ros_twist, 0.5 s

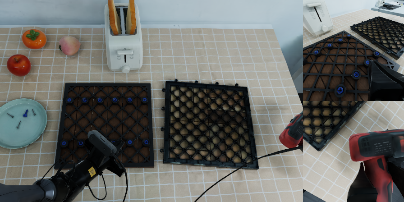R 238 -556 100, 33 13 -94, 57 -82 9, 50. L 264 38 84, 64 -61 -47, -70 -72 -1, 1. Camera -3 13 863, 47 -9 -88, -7 -100 7

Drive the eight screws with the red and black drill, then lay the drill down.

right_twist: {linear: {x: 0.000, y: 0.001, z: 0.001}, angular: {x: -0.01, y: 0.01, z: 0.00}}
right_gripper: {position: 0.007}
left_twist: {linear: {x: 0.000, y: 0.000, z: 0.000}, angular: {x: 0.00, y: 0.00, z: 0.00}}
left_gripper: {position: 0.001}
